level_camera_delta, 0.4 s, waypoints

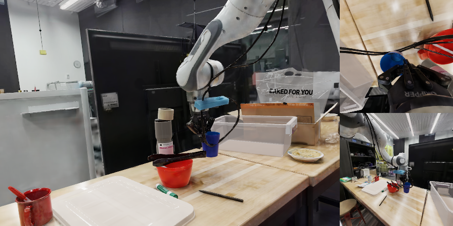R 125 219 904, 8 100 5, -91 9 -41, 4. Camera 355, -1 11 99, 100 6 0

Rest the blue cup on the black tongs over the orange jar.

R465415445499499498496
